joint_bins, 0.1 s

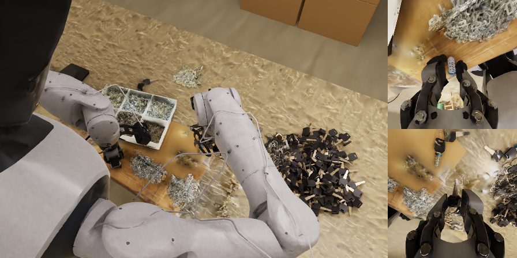R joints -21 -43 21 -104 -27 13 85, 431 -188 105, 19 6 -98, 64 -76 8, 23. L joints 15 -60 10 -110 14 42 -70, 273 78 19, 0 0 -100, -64 -77 0, 15. Camera -100 -399 1005, 50 27 -82, 47 -88 0

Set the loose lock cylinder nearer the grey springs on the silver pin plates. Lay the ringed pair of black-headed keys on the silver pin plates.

136 129 115 122 134 134 123 0 128 129 128 127 128 128 128 67
